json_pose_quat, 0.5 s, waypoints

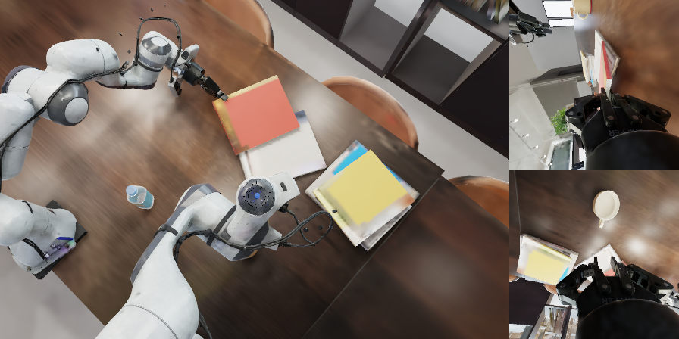R 484 -205 245, 20 7 -98, -34 94 0, 34. L 718 165 84, 6 -98 -20, 13 21 -97, 10. Camera 300 -326 1198, 24 20 -95, 64 -77 0
{"right": {"position": [0.484, -0.205, 0.245], "rotation": [0.103, -0.171, 0.980, 0.020], "gripper": 0.034}, "left": {"position": [0.718, 0.165, 0.084], "rotation": [0.063, 0.033, 0.775, -0.628], "gripper": 0.010}}

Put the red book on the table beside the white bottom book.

{"right": {"position": [0.474, -0.192, 0.247], "rotation": [0.104, -0.179, 0.978, 0.021]}, "left": {"position": [0.658, 0.324, 0.096], "rotation": [0.111, -0.041, 0.775, -0.620], "gripper": 0.000}}
